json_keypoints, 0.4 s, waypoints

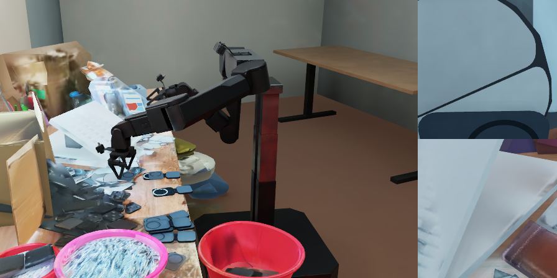R 510 -226 193, 95 0 -31, 0 -100 1, 99. L 627 220 35, 1 0 -100, -34 -94 0, 88. Base. Camera 534 1957 793, -13 -93 -34, -99 14 0
{"right": {"points": [395.5, -225.7, 229.8, 509.9, -166.6, 192.6, 509.6, -285.8, 193.3]}, "left": {"points": [626.7, 219.8, 154.5, 609.0, 169.1, 34.3, 645.8, 270.8, 34.7]}, "base": [0.0, 0.0, 0.000]}

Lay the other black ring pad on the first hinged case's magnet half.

{"right": {"points": [395.5, -225.7, 229.8, 509.8, -166.6, 192.5, 509.6, -285.8, 193.2]}, "left": {"points": [626.7, 219.0, 138.0, 608.4, 168.8, 17.8, 645.0, 270.2, 18.2]}}
